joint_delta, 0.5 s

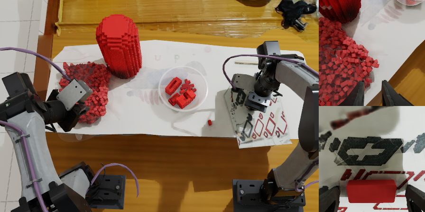R joints 4 106 62 -46 0 -65, 308 -252 20, -1 -1 -100, 94 -35 -1, 70. L joints 30 63 49 -66 36 72, 212 286 162, 41 -44 -80, -70 -71 3, 19. Camera -47 50 933, 33 2 -94, 4 -100 -1

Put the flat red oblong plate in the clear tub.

R500500500500500500501 L529498511474532544500
